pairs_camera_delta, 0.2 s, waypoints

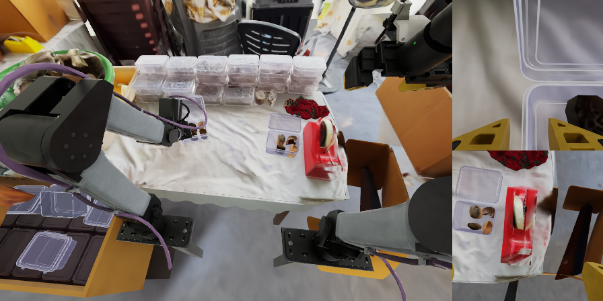R 318 -138 377, 11 17 98, 99 5 -12, 93. L -183 -82 700, -11 -18 98, 98 -18 8, 24. Camera 550, -6 -58 -82

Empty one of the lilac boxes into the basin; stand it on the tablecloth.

L: position x=+0 y=-2 z=+1 rotation rx=+0.2 ry=+1.0 rz=+0.5 grip=-6
